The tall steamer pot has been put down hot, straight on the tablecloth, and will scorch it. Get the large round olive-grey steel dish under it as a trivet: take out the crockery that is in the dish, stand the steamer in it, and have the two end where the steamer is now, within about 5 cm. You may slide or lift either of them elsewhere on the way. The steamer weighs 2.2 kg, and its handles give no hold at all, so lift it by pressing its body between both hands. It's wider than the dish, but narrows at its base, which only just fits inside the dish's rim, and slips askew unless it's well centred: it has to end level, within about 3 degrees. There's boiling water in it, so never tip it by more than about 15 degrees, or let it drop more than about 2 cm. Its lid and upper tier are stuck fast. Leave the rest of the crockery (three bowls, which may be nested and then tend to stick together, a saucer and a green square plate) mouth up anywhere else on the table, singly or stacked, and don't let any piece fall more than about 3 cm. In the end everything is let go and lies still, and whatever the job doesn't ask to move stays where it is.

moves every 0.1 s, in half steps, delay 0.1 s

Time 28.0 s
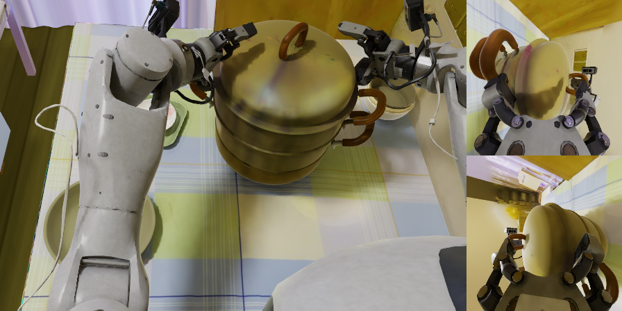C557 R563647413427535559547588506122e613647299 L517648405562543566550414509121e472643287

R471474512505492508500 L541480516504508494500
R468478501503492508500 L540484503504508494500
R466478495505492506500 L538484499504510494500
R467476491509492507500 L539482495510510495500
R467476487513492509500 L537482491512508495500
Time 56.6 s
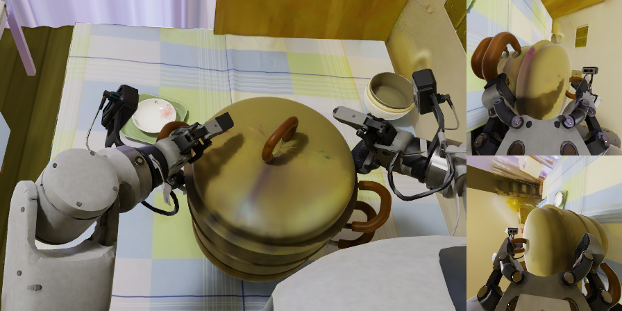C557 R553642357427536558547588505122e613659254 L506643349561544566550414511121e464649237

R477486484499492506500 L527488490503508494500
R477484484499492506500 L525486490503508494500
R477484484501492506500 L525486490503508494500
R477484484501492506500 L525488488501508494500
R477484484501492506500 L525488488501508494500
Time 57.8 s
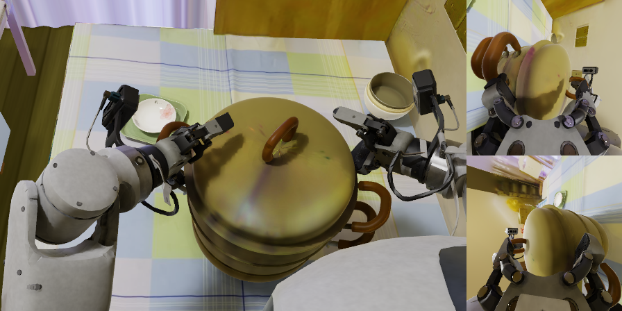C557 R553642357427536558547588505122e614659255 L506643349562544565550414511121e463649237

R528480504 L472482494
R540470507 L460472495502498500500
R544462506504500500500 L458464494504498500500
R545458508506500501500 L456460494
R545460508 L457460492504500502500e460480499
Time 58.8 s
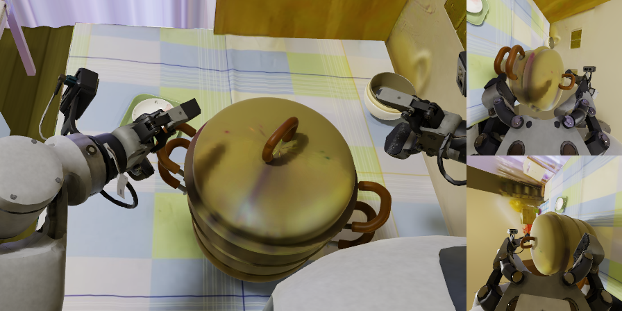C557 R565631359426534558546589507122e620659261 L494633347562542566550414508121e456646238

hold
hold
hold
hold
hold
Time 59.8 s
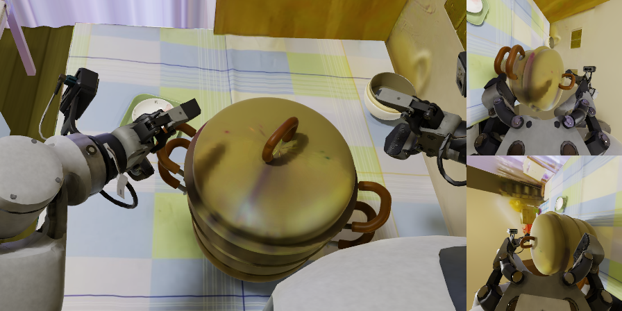C557 R565631359426534558546588507122e620659261 L494633347562542566550414508121e456646238

hold
hold
hold
hold
hold
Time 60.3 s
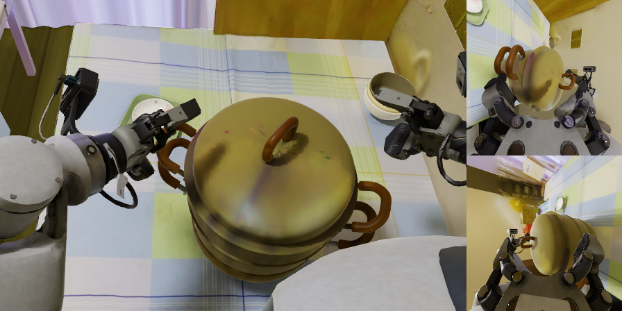C557 R565631359426534558546588507122e620659261 L494633347562542566550414508121e456646238

done
